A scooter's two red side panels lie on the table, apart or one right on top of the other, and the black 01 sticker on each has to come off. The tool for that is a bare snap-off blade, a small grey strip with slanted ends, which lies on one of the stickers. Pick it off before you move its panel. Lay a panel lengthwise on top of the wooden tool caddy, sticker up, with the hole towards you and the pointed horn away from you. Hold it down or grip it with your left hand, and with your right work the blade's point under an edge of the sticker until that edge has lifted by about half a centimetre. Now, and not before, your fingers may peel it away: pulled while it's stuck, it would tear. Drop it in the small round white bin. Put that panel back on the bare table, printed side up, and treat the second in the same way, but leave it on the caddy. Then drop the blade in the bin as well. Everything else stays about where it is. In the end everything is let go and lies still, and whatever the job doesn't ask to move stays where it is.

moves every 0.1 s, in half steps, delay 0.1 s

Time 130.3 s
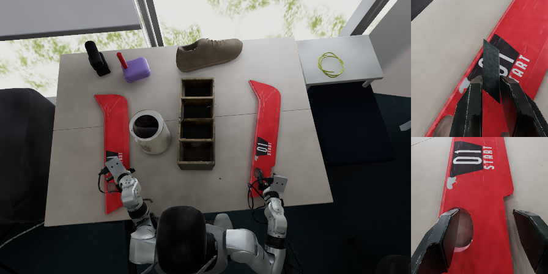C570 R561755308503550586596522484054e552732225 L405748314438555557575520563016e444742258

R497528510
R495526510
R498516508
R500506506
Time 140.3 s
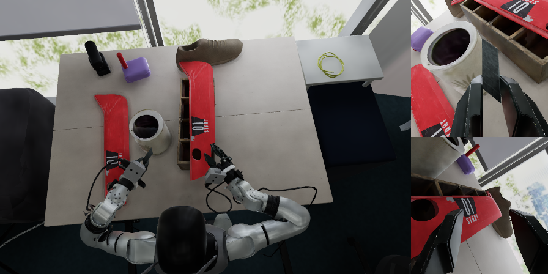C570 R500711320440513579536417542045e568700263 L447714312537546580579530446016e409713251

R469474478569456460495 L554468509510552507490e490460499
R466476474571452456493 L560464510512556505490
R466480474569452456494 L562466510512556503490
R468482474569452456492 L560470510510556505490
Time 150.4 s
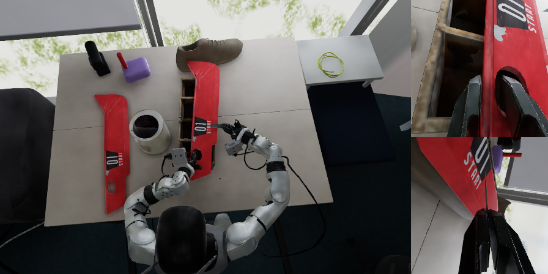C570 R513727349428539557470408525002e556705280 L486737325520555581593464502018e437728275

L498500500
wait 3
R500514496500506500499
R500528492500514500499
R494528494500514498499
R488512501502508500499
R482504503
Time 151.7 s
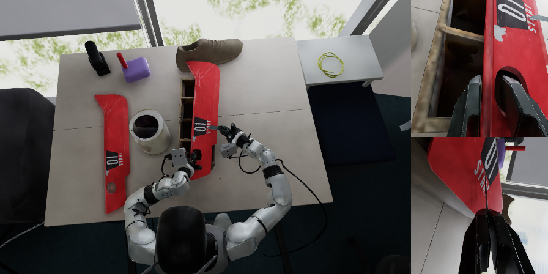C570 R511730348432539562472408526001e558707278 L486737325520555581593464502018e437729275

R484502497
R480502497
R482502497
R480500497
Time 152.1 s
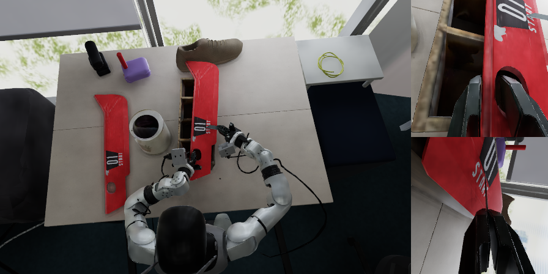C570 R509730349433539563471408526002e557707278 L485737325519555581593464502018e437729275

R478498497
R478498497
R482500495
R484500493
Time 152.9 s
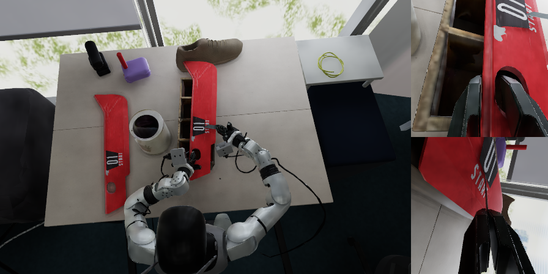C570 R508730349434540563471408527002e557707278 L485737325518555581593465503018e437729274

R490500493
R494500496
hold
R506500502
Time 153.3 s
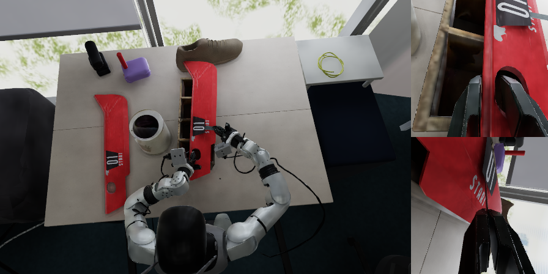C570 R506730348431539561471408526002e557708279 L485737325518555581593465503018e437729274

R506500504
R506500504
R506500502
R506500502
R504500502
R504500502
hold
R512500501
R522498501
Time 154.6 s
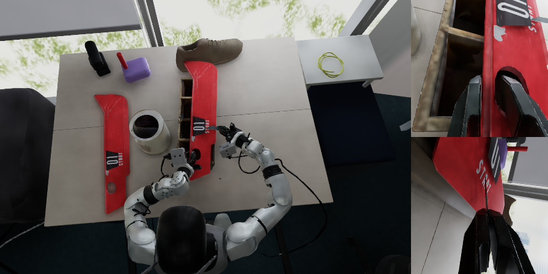C570 R512730348432541562470409527002e559706276 L485737325518555581593465503019e437729274

R602440434507504512499 L498494500502500500509
R582430411509502521499 L492482500502498498500
R576428399509506523499 L488462501504498498500
R561426396510502527499 L486442501506500498500
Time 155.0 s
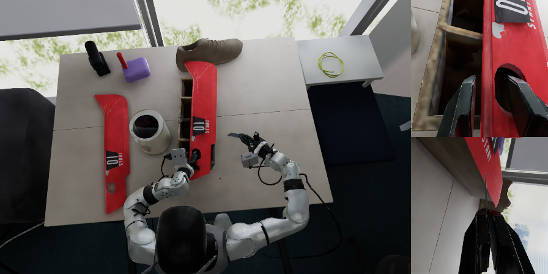C570 R532723336435537566476407528002e567697263 L485737325519556581594466501029e437728275

R562428400510502527499 L500444530507502510512
R568426404510504525499 L513458557507500522512
R546454435505502520499 L523480586504498534520
R530482464499502510499 L528494596499496542514
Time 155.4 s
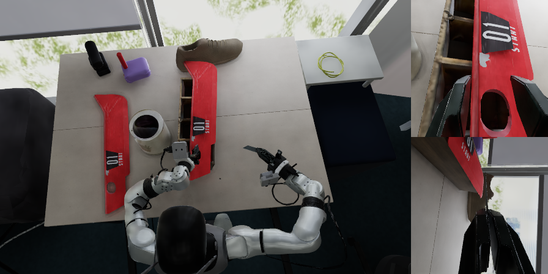C570 R544710319433524570488403522002e567682251 L486728331517553583596473498042e439721281

R513500487 L524494594500496540516
R512506493 L513498585502494538510
R510508497 L501498554503494522506e543474513
R510508499 L494496528503494510500e524494503
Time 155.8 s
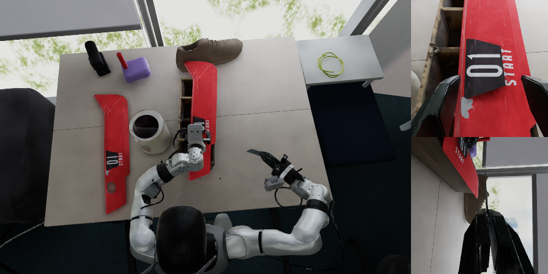C570 R545708316432521570492403521002e566680250 L492728345505557582600495497061e450711288

R510508499 L491488511
R510508499 L491484509
R508508498 L496486506
R506504498 L498486506
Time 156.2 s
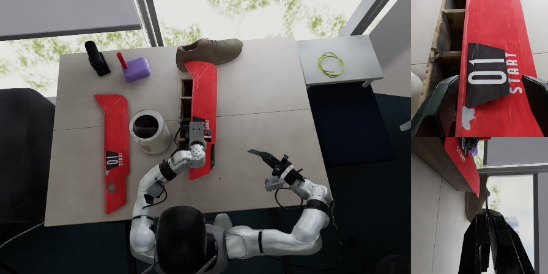C570 R546709316432522570492403522002e566680250 L492729346503557582600498498062e453711288

L500488504
L500490504
L500492502
L500496500
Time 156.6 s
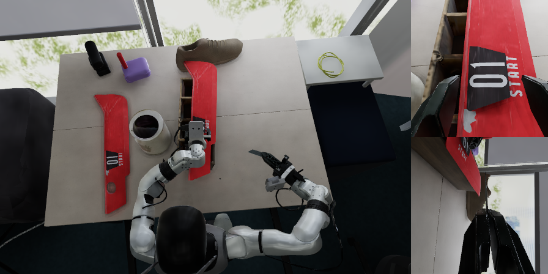C570 R547709316433522571492403523002e566680250 L492728347502556583600498499062e453711288

hold
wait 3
L500512508
L497524518
L497532518
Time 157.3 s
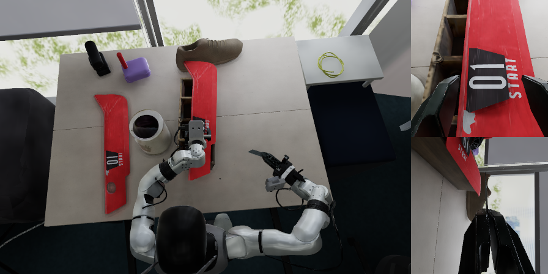C570 R547709316433522571491403523002e566680250 L492728348502555583600497499062e453711288

L497532512
L498530504
L498528502
L500520500
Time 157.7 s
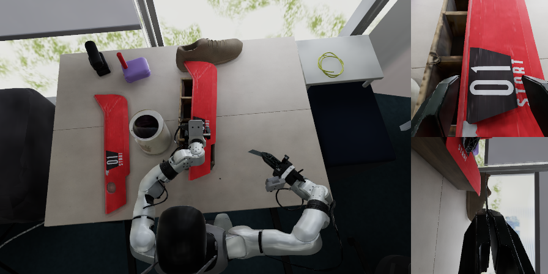C570 R547709316433522571491403523002e566680250 L491731350502555584600497499062e453712288

L500514500
L500510500
L500510498
L500510498498502502476
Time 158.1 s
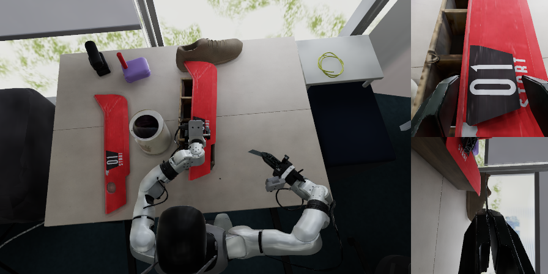C570 R547709316433522571491403523002e566680250 L491732350502555584600497500062e453712288

L502510498498502502476
L500506498498502502486
L498506498498500500491
L500506498498500500491
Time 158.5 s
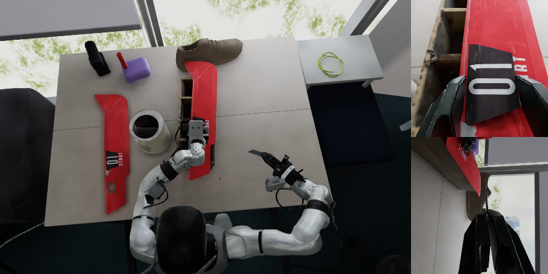C570 R547709316433522571491403523002e566680250 L491733350502555584600497499048e453713288

L500504498498500500491
L500502498498500494490
L500500498497500488490
L500496500499500484490
L500494500499500482490
L500482500499500476490
L498470500498500472490
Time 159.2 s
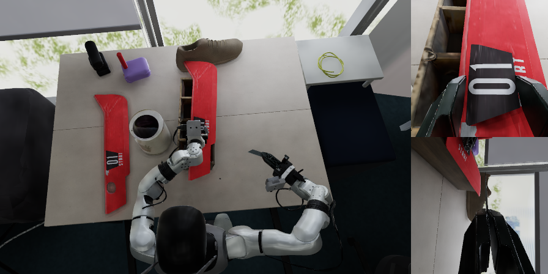C570 R547709316433522571491403523002e566680250 L491733350507555583599489499048e452713288

L498444500499500476490
L502422500501500484490
L504438500500500492490e510482507
L504464498e510494503
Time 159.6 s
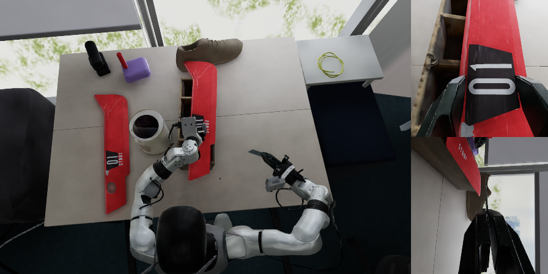C570 R547709316433522571491403523002e566680250 L491725350513555583598478499048e450712288

L500486500
L494490504
L496492504
L498492502
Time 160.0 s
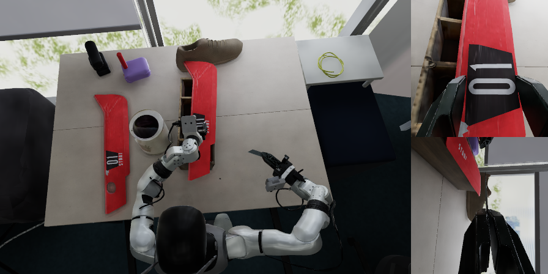C570 R547709316433522571491403523002e566680250 L491723350514555582597477499048e451711288

L498494502
L500494502
L500496502
L500496500
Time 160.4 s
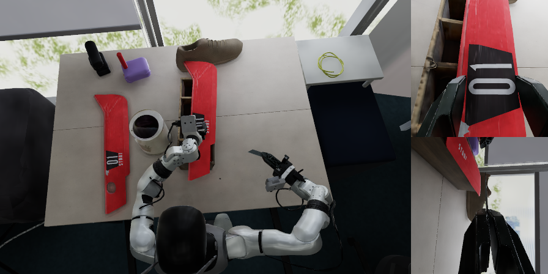C570 R547709316433522571491403523002e566680250 L491722350514555582597477499048e450710288

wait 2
L464476498497516518490
L426454493494530536490
L399456486485542545490
L403472476477548543490
L405492478474540534490e459444489
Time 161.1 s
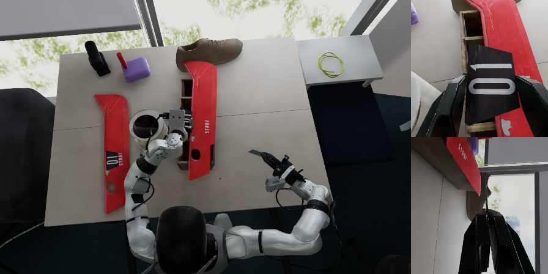C570 R547709316433522571491403523002e566680250 L477713350514558580599497485048e442701289

L413508479472534528490e469452488
L425516485477524523490
L423510489483516521490
L434516490483516517490
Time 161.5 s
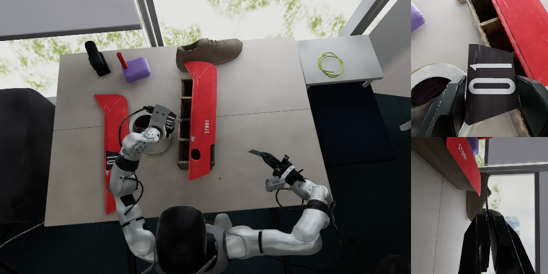C570 R547709316433522571491403523002e566680250 L463711347519570569593509465048e435691286

L436514492485514515490
L438514492485516517490
L432514494485514517490
L430520494483516519490
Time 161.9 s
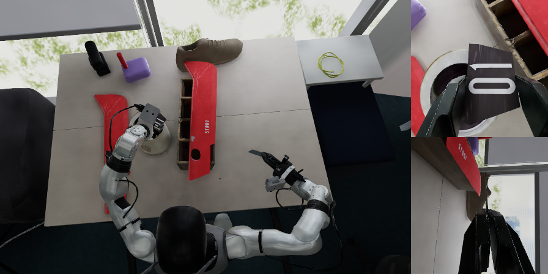C570 R547709316433522571491403523002e566680250 L453711346520577561588513454048e431685283

L426526493481518521490
L440542496481518521490
L452556497479518521490
L474542498485510513490
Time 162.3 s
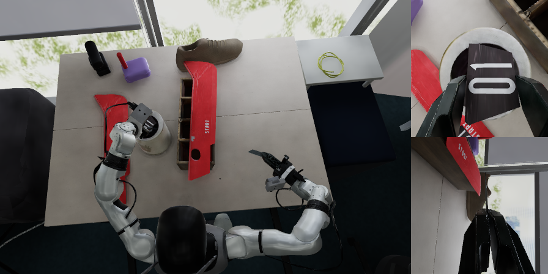C570 R547709316433522571491403523002e566680250 L444715345519584551580517442048e430681281

L480524499492502507490
L486510499
L490508499
L492508500
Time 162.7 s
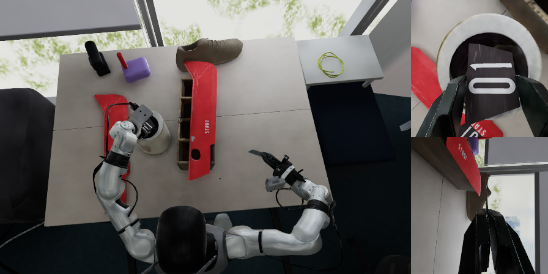C570 R547709316433522571491403523002e566680250 L442718344517587546576518438048e431682282

L492506500
L494504500
L494504500
L498504500
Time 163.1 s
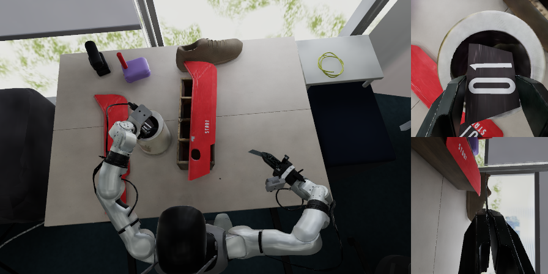C570 R547709316433522571491403523002e566680250 L441719344517587546577518439048e431682282

hold
hold
hold
L500500500500500500516
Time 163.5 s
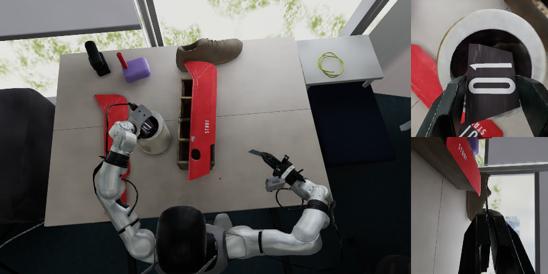C570 R547709316433522571491403523002e566680250 L441719344517587546577517439048e431682282

L500500500500500500516
L500500500500500500511
hold
hold
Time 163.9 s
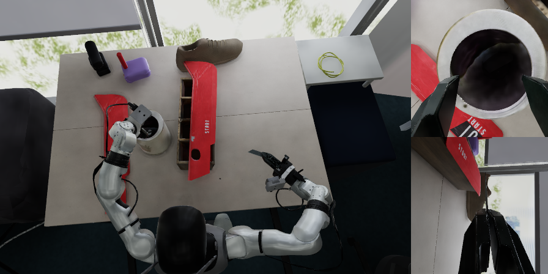C570 R547709316433522571491403523002e566680250 L441719344517587546577517439062e431682282

hold
hold
L510474497517494489500
L520448493533490480500
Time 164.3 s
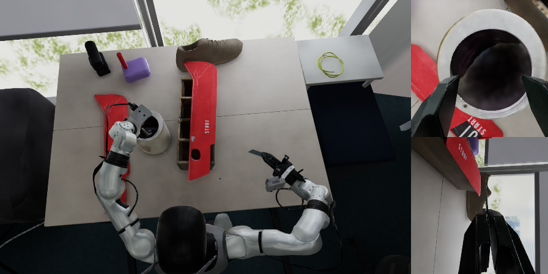C570 R547709316433522571491403523002e566680250 L440719345516587547578519440062e430683282

L549450483536492470500
L567462482532496470500
L569476478526496470491
L570478476526494470491
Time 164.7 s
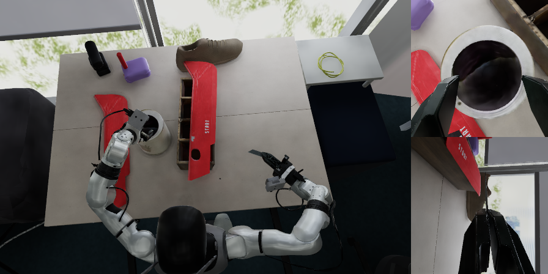C570 R547709316433522571491403523002e566680250 L444715343520575563585518451061e422687277

L570482472528492470489
L570486468528492468494
L586480463535488458488
L593482458539484452490
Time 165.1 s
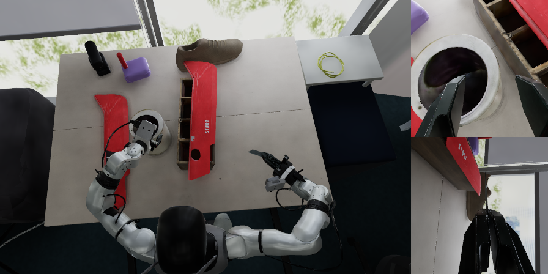C570 R547709316433522571491403523002e566680250 L454717338526562574590512459047e419698274

L599492450531476448484
L607490449526472443489e543608511
L593514448499466446494e567602522
L569534452481462453500
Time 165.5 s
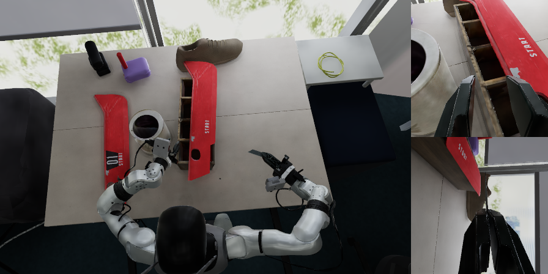C570 R547709316433522571491403523002e566680250 L472720330530543585595489472031e421713273

L544542463470464464500
L542554463464472470500
L519532477475482482500
L507516488489492491500
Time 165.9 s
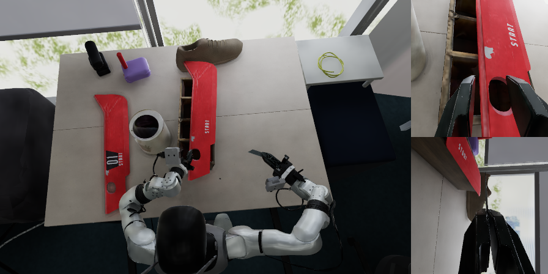C570 R547709316433522571491403523002e566680250 L482727323524551583594465495030e433725275

L496504496
L500502496
L502500496
L502500496
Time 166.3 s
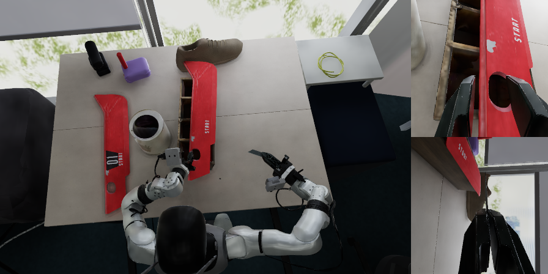C570 R547709316433522571491403523002e566680250 L482728323522553582593464499030e434726275

L502500496
L502498496
hold
hold
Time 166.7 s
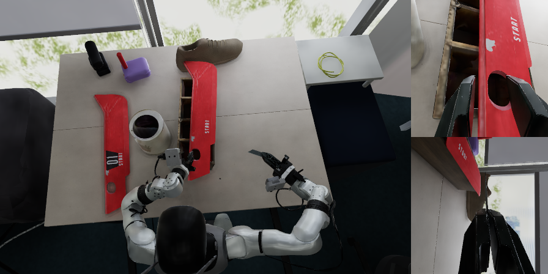C570 R547709316433522571491403523002e566680250 L482728323523553582593463498030e434727275

hold
hold
L504518504498502502500
L507534510496504502500
L507538514
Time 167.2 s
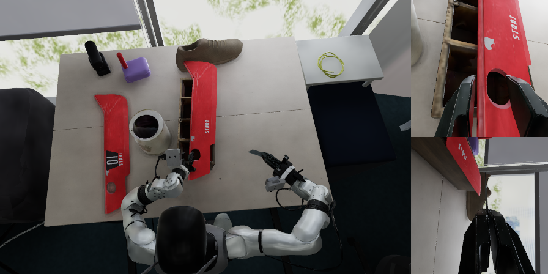C570 R547709316433522571491403523002e566680250 L483730323524554581593463498030e434727275

L505534512498502502500
L507528510498502502500
L507528510
L505518508
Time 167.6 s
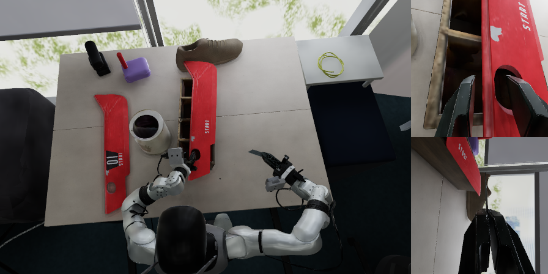C570 R547709316433522571491403523002e566680250 L484736324525556579593463497030e434728273

L502508504
hold
hold
L500500502500500502470
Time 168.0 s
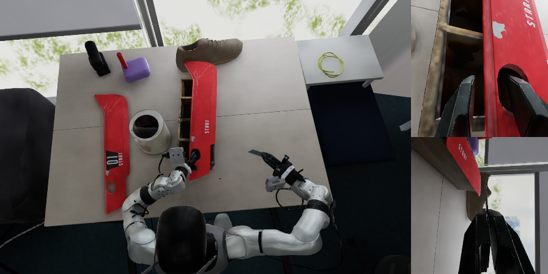C570 R547709316433522571491403523002e566680250 L484737325524556579593463497030e435729273

L500500502500500502470
L496502502500500504481
L498502500500500502482
L498502500500500502483
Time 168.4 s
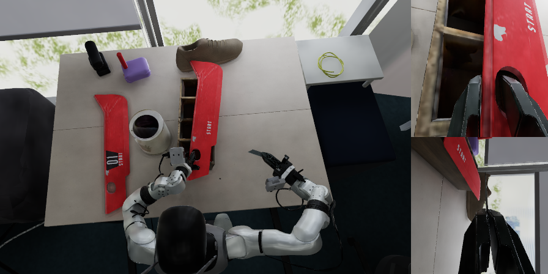C570 R547709316433522571491403523002e566680250 L485737325525556579593463496019e435729273

L498502500500500502483
L498482502
L498462504504498502490
L498446504
L502436506508500495490
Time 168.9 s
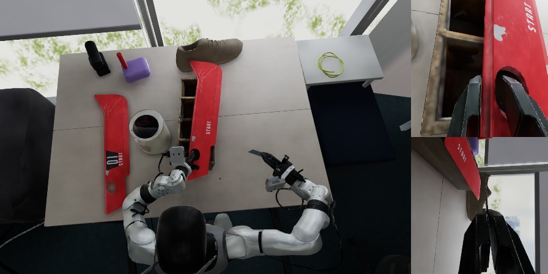C570 R547709316433522571491403523002e566680250 L484735325522557579594467498018e435727275

L510450503506504492490
L508470500504504492490
L508482500504502494490
L508482500504502494490
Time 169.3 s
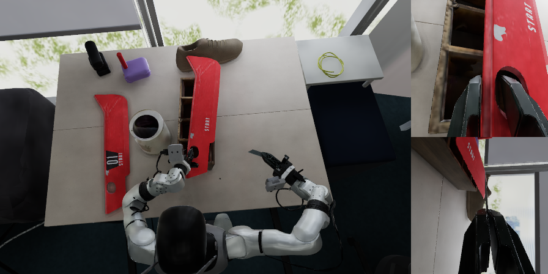C570 R547709316433522571491403523002e566680250 L483730326522556580594467498018e436725277

L508482500504502494490
L508482500504502494490
L508486500504502494490
L506492500
